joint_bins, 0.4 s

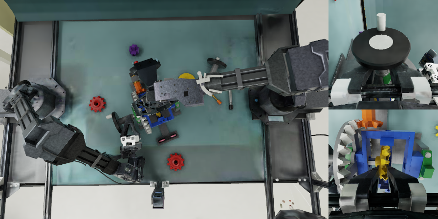R joints 5 22 -8 -1 69 74, -38 9 128, 2 11 -99, 37 -92 -10, 13. L joints -36 51 -4 60 121 127, -76 103 91, 99 10 7, -7 -2 100, 21. Camera -161 -10 797, 16 -2 -99, -2 -100 2

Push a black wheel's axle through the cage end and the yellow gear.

128 128 128 128 128 128 0 128 128 128 129 128 128 70
